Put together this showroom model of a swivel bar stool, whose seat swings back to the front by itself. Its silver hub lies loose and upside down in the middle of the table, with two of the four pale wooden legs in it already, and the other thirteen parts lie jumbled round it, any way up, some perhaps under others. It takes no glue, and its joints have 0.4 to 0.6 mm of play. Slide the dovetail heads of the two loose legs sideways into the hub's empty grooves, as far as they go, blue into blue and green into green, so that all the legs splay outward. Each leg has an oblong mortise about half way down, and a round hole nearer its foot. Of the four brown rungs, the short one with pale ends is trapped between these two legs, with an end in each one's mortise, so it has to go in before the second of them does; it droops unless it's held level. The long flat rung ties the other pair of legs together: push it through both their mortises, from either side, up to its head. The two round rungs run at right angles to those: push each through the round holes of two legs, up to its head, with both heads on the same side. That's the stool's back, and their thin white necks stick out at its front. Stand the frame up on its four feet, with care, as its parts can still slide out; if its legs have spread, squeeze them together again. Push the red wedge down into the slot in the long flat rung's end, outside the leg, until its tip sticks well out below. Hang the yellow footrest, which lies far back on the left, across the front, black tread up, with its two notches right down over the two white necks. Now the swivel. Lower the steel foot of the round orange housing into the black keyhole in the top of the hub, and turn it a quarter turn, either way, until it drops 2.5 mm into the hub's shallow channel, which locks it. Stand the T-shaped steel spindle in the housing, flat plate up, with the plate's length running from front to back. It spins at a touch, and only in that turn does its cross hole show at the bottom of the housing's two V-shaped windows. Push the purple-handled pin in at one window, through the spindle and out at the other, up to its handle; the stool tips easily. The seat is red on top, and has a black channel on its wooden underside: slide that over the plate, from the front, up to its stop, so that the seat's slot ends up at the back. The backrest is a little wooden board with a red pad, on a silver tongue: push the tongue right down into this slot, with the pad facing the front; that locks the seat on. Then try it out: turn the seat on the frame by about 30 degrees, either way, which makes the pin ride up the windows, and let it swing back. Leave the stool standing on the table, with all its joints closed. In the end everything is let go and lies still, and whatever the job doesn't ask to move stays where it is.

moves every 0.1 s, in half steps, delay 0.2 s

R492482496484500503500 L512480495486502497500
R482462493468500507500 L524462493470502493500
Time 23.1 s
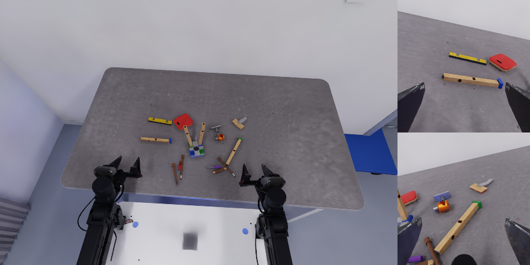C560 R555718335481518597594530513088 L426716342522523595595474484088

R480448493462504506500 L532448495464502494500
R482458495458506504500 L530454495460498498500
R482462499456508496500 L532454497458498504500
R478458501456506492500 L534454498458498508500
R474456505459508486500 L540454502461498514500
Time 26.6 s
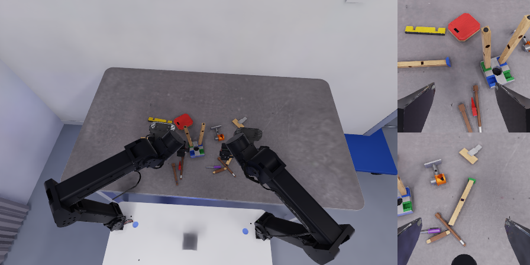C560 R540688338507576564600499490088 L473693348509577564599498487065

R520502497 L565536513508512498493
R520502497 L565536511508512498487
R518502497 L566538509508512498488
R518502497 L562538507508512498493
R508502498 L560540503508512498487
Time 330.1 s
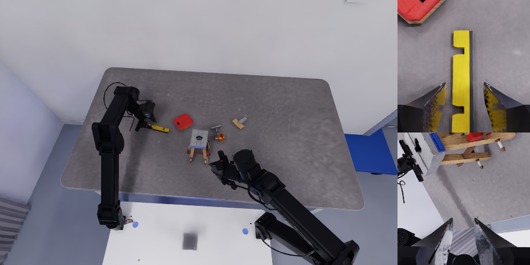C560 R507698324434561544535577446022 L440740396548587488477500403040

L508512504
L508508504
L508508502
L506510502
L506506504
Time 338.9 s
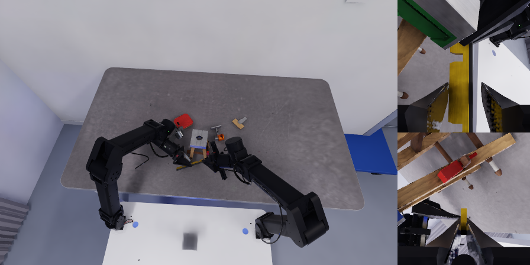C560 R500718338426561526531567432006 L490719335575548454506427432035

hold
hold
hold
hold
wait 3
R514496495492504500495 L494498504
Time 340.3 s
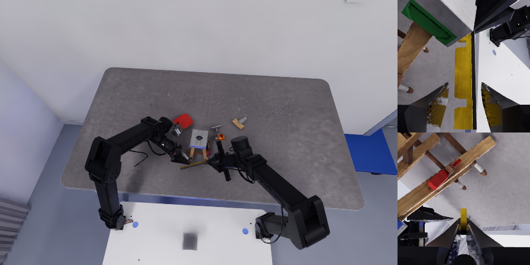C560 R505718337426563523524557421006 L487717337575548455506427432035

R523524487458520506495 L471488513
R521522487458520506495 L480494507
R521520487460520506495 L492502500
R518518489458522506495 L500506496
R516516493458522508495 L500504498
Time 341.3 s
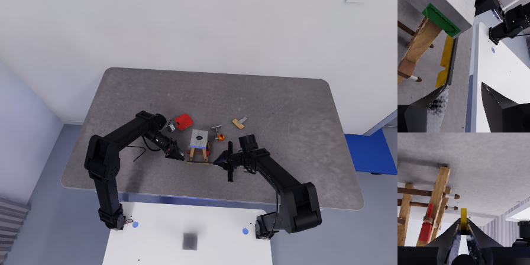C560 R512724339424565511492507401006 L482714340575548455506427432035

R487508515490504500495
R492508508492504498495
R496512502492504498495
R498516500494502498495
R498520500494502498495
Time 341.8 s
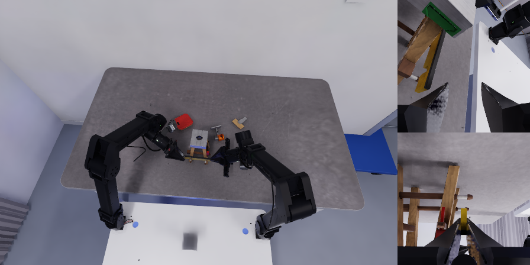C560 R509725344424564510488501401006 L482714339575548455506427432035

R498520500494502498495
R498520498494502498495
R500516496494502498495
R502512494494502498495
R502510494494502498495
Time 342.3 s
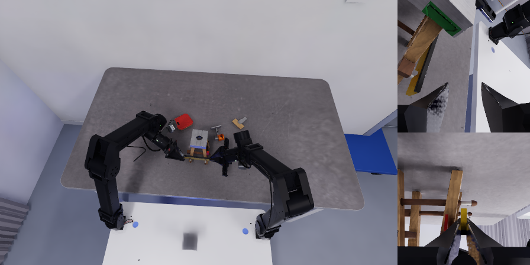C560 R508728345424564510488501401006 L482715339575548455506427432035

R502508494494502498495
R502508494494502498495
R502508492494502498495
R502508494
R502504496
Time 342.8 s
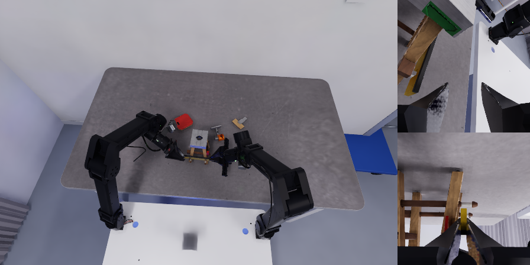C560 R508728345424564510487500401006 L482715339575548455506427432035

hold
hold
hold
hold
R500506500
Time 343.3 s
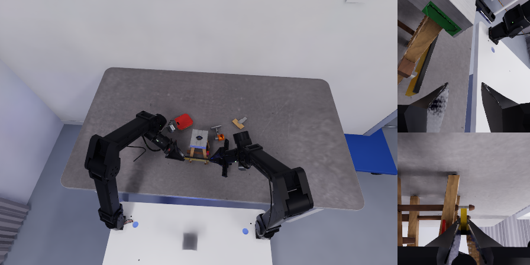C560 R508729344424565509487498401006 L482715339575548455506427432035

R500510500504500500495
R500514502
R500512502
R498512502
R498514502
R500516502
R500514502
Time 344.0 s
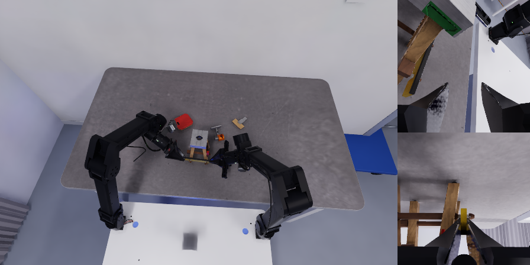C560 R508732344424565510487500401006 L482715339575548455506427432035

R500508502
hold
hold
hold
R500502500500500500514
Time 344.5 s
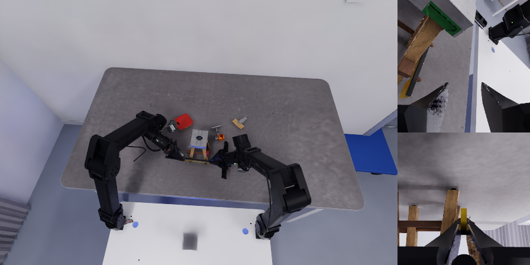C560 R508734344424565510487500401006 L482715339575548455506427432035

R500502500500500500509
R500500500500500500506
hold
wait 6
R516488499 L493490514512502497521
R532476499 L485478527526504495521
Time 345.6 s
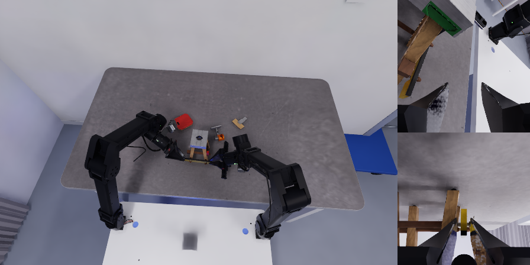C560 R508734345424565510487500401014 L482715339575548455506427432035

R538468506502498498511 L478472537534504492522
R537470512504494496511 L476468537538506492512
R535476518506490494518 L482474535538506492516
R535478522508488492513 L486480535538506492512
R537478530508484490518 L496490536536504490517
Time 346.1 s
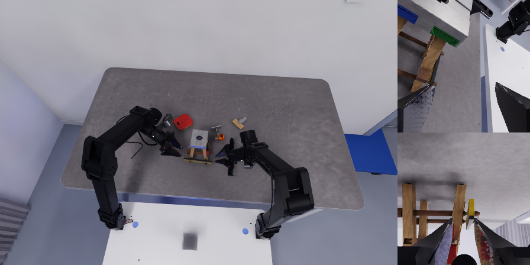C560 R515729347426566510488501401026 L479710346576553462500441419068

R544478540509482488513 L502496538537502486511
R544486550509482488507 L510502534533502486506
R538494554508482490500 L513504531529500487500
R530498549506482490500 L513502525523500487500
R526506551506484492500 L517500523523500485500
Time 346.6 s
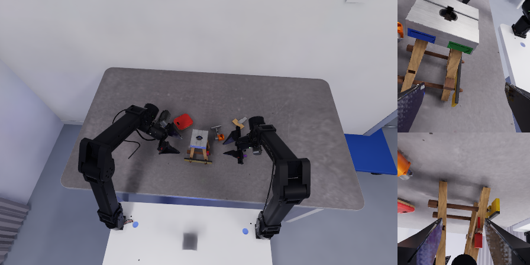C560 R525724359430571506501509400045 L479711353580554475494466406087

R525516557504484492500 L519502521523502483500
R521520555504486494500 L519500519521502485500
R518524549504486494500 L519498517521500485500
R516528543502488496500 L517498515519500485500
R516530537502490496500 L515496515517500487500
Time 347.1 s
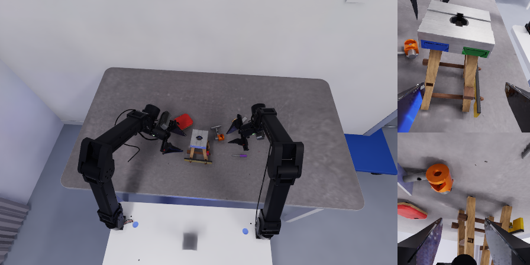C560 R530726373433575502512514402045 L482714357585549482490482402087

R513524529502490496500 L513494513516500489500
R507512518500494496500 L508492508510500494500
R498516508 L512492505506500494500
R494520504500498498500 L514496503506500494500
R492522506 L516498503506500494500
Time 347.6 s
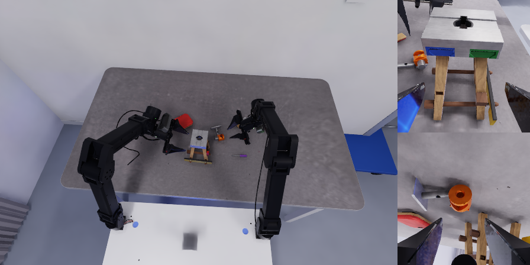C560 R533731379435576499518514403045 L485715359588546486488492401087

R490520504 L512496503506500496500
R492520504498496500500 L512496503504500496500
R494520504 L512498503504500496500
R492518504 L512498503
R492512502 L510498504504500496500
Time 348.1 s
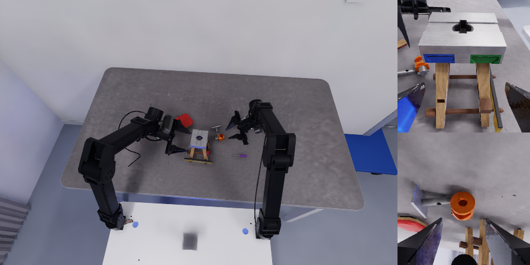C560 R531734381435576499519515403045 L487715359589544487487496401087

R494508502 L504500504
R498506502 L502498504
R500506502 L502498502
R498506500 L502498502
R500502500 L500496502
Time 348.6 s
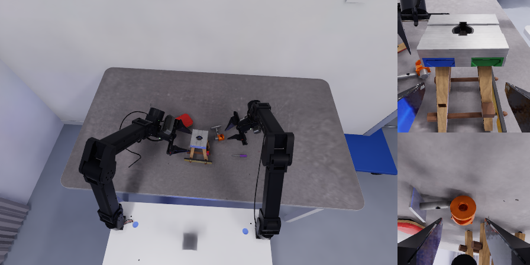C560 R530736381435576498520514403045 L488716359589543488487498401087

hold
hold
hold
R490512500502498498500
R484520501
R482524501
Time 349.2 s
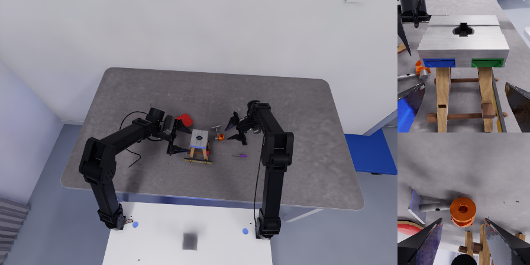C560 R530737381435576498521515403045 L489715359590542487487498401087

R486522501
R492516500
R492514500
R492514498
R492516498
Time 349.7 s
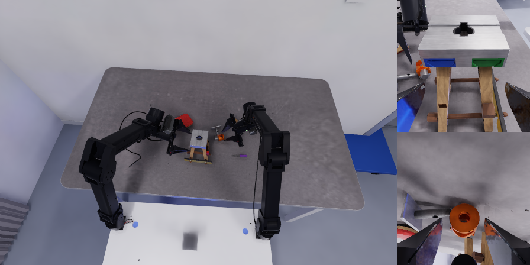C560 R526741381435576498522515404045 L489715360590542488487498401087

R490514498
R494510500
R498506500500500500460
R502504498500500500460
R502504498500500500469
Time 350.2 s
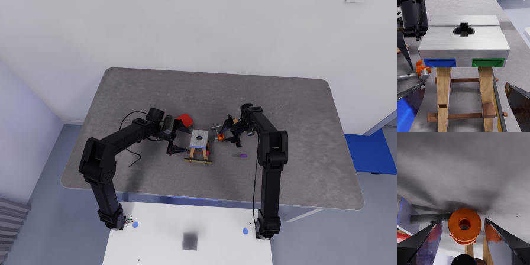C560 R524743381436576498522515404038 L489715360590542488487498401087

R502504498500502500469
R502504498500502498469
hold
hold
hold
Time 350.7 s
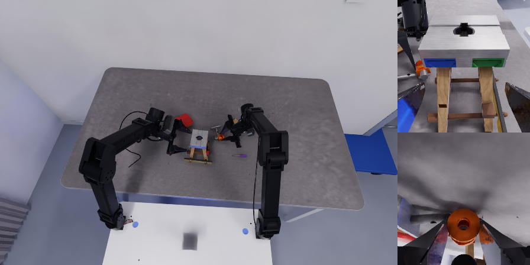C560 R524743381435576498521516403032 L489715360590542488487498401087

hold
hold
R502488500 L506504500
R502474500 L512506499
R500462496502498500490 L518508497
R496452496 L516514497
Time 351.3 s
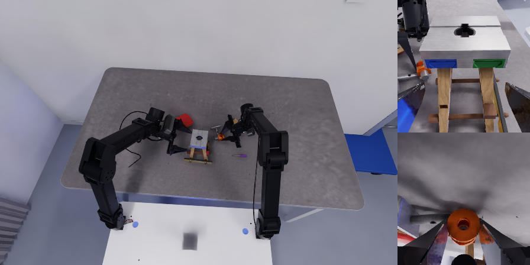C560 R525743381436577498521515403032 L489715360590542488487499401087

R494444492508496504490 L514518497
R493446484510492502490 L514520497
R493440468514488497490 L514518497
R494438454516484495490 L512518497
R496436446520482493490 L506516500
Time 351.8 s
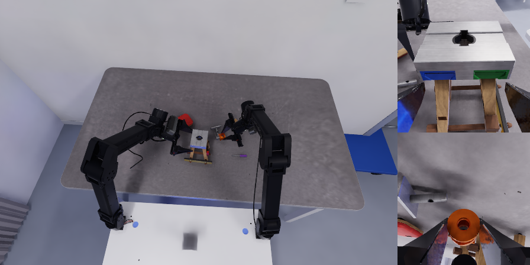C560 R525734376441581498526517405032 L493716359590541487487499401087

R497442444522480491490 L504514500
R498450450520482493490 L502514500
R496454452522480491490 L500512500498498504460
R494456450523476487490 L500514500496498504460
R490458456527472485490 L500512500496498504460
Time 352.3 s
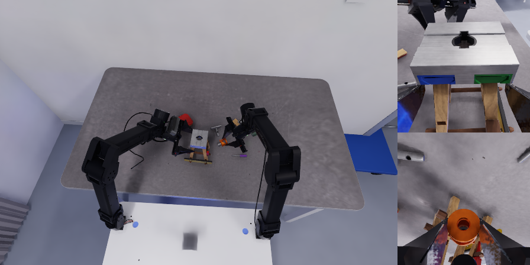C560 R526725363449586501540524411032 L494716359590541488487499401080

R488460462527472485490 L500512500498498504460
R489464472527472483490 L500512500498498504460
R489464476529472483490 L500510500498498504460
R487464481529474485490 L500510500
R485462487529474485490 L498510500
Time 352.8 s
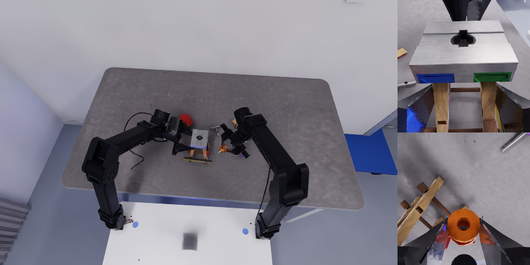C560 R525718353464593508562530428032 L494716359590541488487499401061

R484462493531474485490 L498510500
R484460493531474485490 L498508500
R484456497531474485490 L498508500
R482454499531474485490 L500508500
R482452501533474484490 L500508500
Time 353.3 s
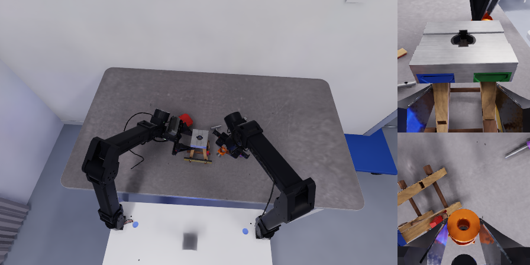C560 R522712347477595522582531451032 L494716359590541488487499401061

R480448503535474486490 L498508500
R478444505535476486490 L498508500
R478444505535476486490 L498508500
R476442507535478486490 L498508500
R476438511538478488490 L498508500
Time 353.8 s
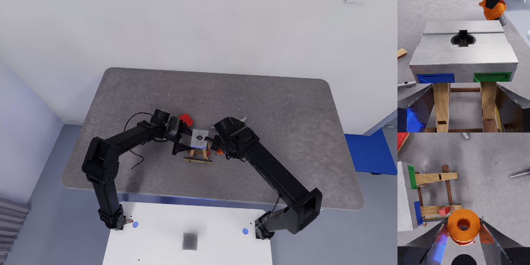C560 R520705346486592537593525473032 L494716359590541488487499401061

R471438515538478488490 L498508500
R469438517540480488490 L498508500
R459442528540480488490 L498508500
R454444536540482488490 L498508500
R446460546536484490490 L498508500
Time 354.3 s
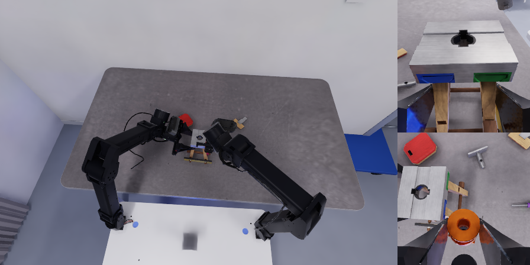C560 R514696347490582557599515496032 L494716359590541488487499401061

R446472548530488493490 L498508500
R450476546526490495490 L498508500
R467474532520494501490 L498508500
R473478525516496503490 L498508500
R473484523514496501490 L498508500
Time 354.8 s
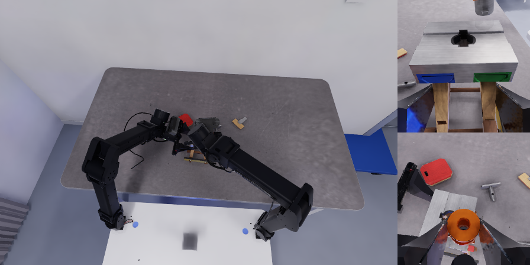C560 R504694356492570571600502509032 L494716359590541488487499401061

R471490521514494501490 L498508500
R477486519514496503490 L498508500
R485482517510498506490 L498508500
R490488510506498506490 L498508500
R492492508506498506490 L498508500
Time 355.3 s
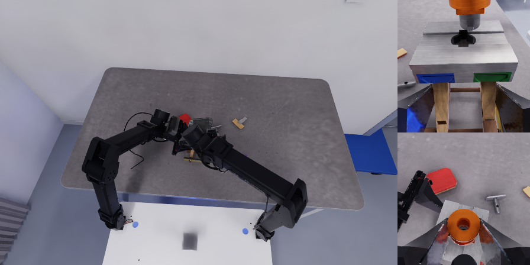C560 R500695359492565576599498512032 L494716359590541488487499401061

R492496508506500506490 L498508500
R492494508506500508490 L498508500
R492492508506500508490 L498508500
R492492504502498506490 L498508500
R492492502502498506490 L498508500
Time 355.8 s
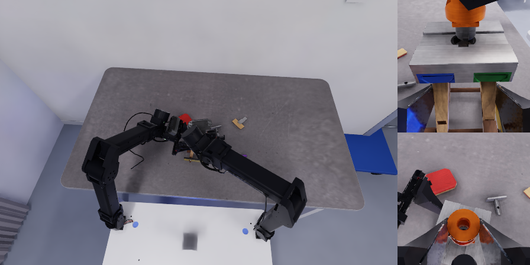C560 R500697360492564577599498511032 L494716359590541488487499401061

R494490502500498506490 L498508500
R494490502 L498508500
R494490502 L498508500
R494488502 L498508500
R494490502 L498508500
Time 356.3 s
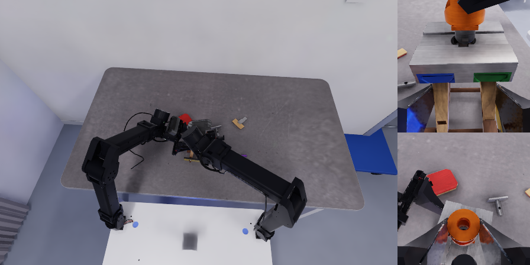C560 R500697360492564577599498512032 L494716359590541488487499401061

R496490504 L498508500
R496490504 L498508500
R496492502 L498508500
R498494502 L498508500
L498508500
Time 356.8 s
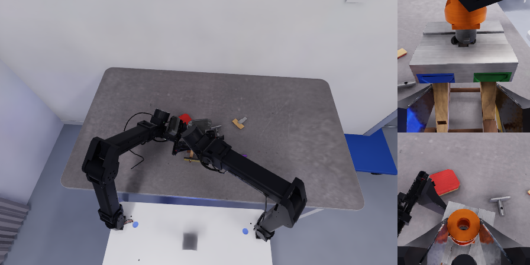C560 R499696360490564576599500513032 L494716359590541488487499401061

L498508500
L498508500
L498508500
R504504502 L498508500
R506508502 L498508500
R504508500 L498508500
R502506500 L498508500
R500504500 L498508500
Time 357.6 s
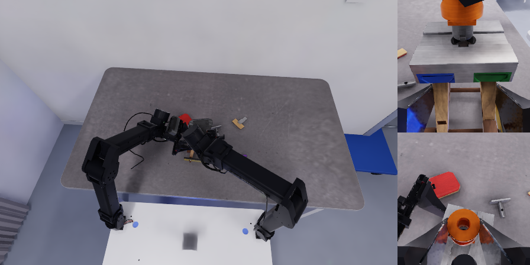C560 R499696361490563577599501512032 L494716359590541488487499401061

R500504498 L498508500
R500504498 L498508500
R502504500 L498508500
R502504500 L498508500
L498508500
L498508500
L498508500
L498508500
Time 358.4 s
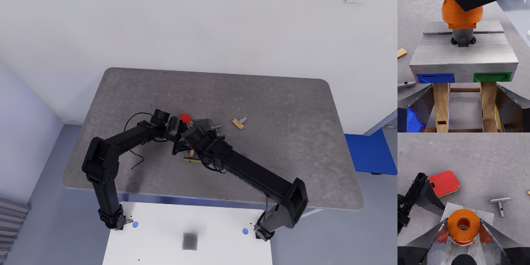C560 R499697361490563577599501513032 L494716359590541488487499401061

L498508500
L498508500
R500506500 L498508500
R500510500498500502490 L498508500
R500512500 L498508500
R500512500 L498508500
R500508500 L498508500
L498508500
L498508500
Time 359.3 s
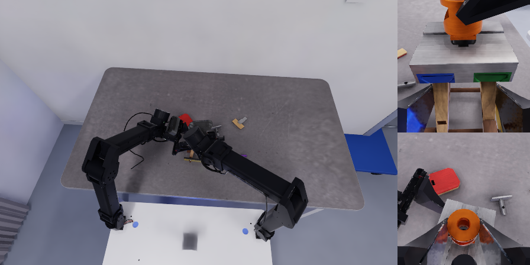C560 R499699361489564576599501513032 L494716359590541488487499401061

L498508500
L498508500
L498508500
L498508500
L498508500
L498508500
L498508500
L498508500
L498508500
L498508500
R498506498 L498508500
R498512498502498500490 L498508500
R498512498 L498508500
R500504500 L498508500
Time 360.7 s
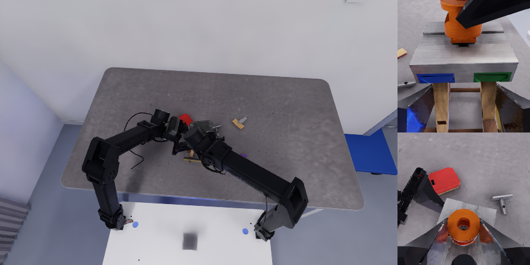C560 R499700361489564576599502512032 L494716359590541488487499401061

L498508500
L498508500
L498508500
L498508500
L498508500
L498508500
L498508500
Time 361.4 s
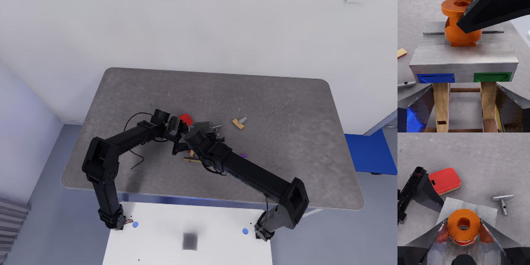C560 R499701361488563577599502513032 L494716359590541488487499401061

L498508500
L498508500
L498508500
L498508500
L498508500
R500502500500494500490 L498508500
R500502502500488500490 L498508500
R498502500500478500490 L498508500
R498502500500470500490 L498508500
R498502500500466500490 L498508500
R496502500500462498490 L498508500
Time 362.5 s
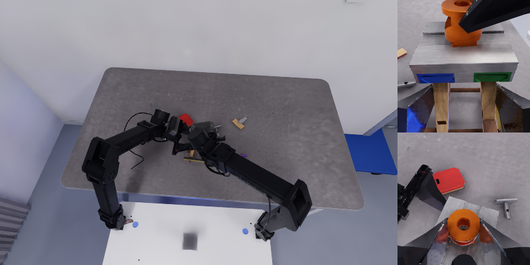C560 R499701361481562576597502522032 L494716359590541488487499401061

R496502498500462498490 L498508500
R496502498500462498490 L498508500
R496502498502462500490 L498508500
R496502498502460500490 L498508500
R496502498500460498490 L498508500
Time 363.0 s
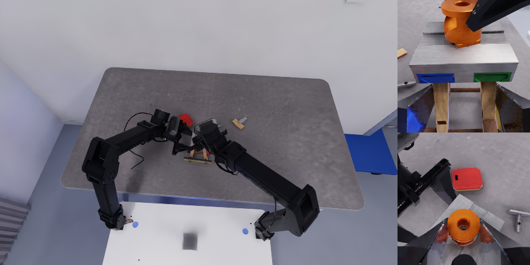C560 R499701361461562568587502549032 L494716359590541488487499401061

R496502498500460498490 L498508500
R496502496500462498490 L498508500
R496502496502462500490 L498508500
R496502496502462500490 L498508500
R498502496500460498490 L498508500
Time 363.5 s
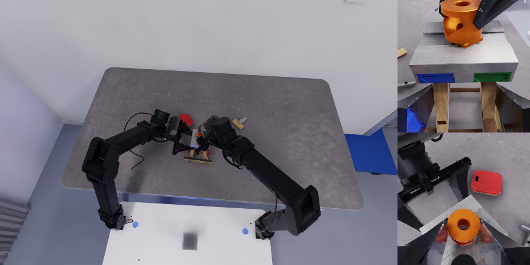C560 R499701361441562552567502575032 L494716359590541488487499401061

R496502496500460498490 L498508500
R498502496500462498490 L498508500
R498502496502462500490 L498508500
R498502496502462500490 L498508500
R498504496502462500490 L498508500
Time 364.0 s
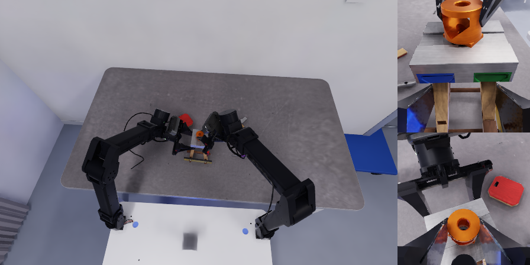C560 R498701360428562532542502591032 L494716359590541488487499401061

R498504494502462498490 L498508500
R498504494502460498490 L498508500
R500504494500460498490 L498508500
R500504494500462500490 L498508500
R500506494502464500490 L498508500
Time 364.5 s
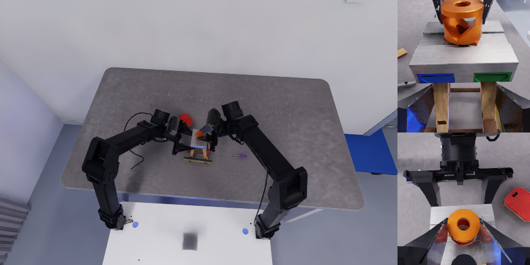C560 R498701360423562512516501599032 L494716359590541488487499401061

R500506494502470500490 L498508500
R500508494500474500490 L498508500
R500508496498478500490 L498508500
R500508496498482500490 L498508500
R500508496500486498490 L498508500
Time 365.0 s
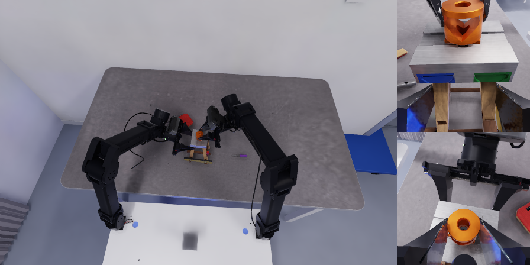C560 R498701360422562493492501600032 L494716359590541488487499401061

R500506496500486498490 L498508500
R502504498498492500490 L498508500
R500504496 L498508500
R500504496 L498508500
R500504496 L498508500
